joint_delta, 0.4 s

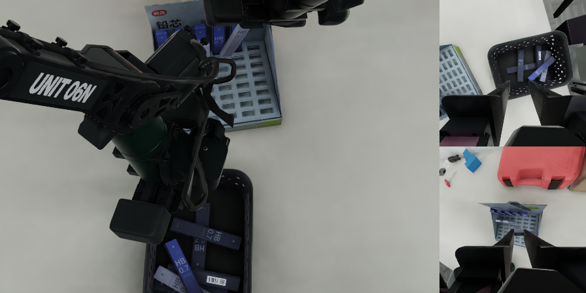R joints 20 130 86 -19 -12 15, 456 -70 182, 32 36 -88, 24 -92 -30, 17. L joints -42 127 64 -24 15 64, 241 26 116, -12 -26 -96, -96 29 4, 29. Camera -13 -13 838, 40 -2 -92, -2 -100 1

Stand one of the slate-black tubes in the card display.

R515549544493546557483 L429497477523383441501
